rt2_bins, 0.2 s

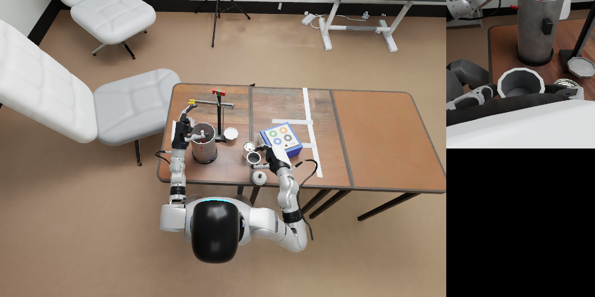R 301 -142 138, 17 85 -50, 98 -19 1, 59, tips -20 98 174, -21 170 178, -20 111 95, -39 113 88, -57 125 83. L 390 86 278, 22 -87 43, 82 41 41, 104, tips 4 71 174, 4 198 174, 13 112 98, 34 115 95, 53 125 92. Camera -173 -20 1067, 49 1 -87, 4 -100 0

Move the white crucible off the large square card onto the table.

0 122 148 118 128 127 147 142 128 128 128 128 128 128 128 128 128 128 128 128 128 128 128 128 128 128 128 128 128 0 128 128 128 128 128 128 128 128 128 128 128 128 128 128 128
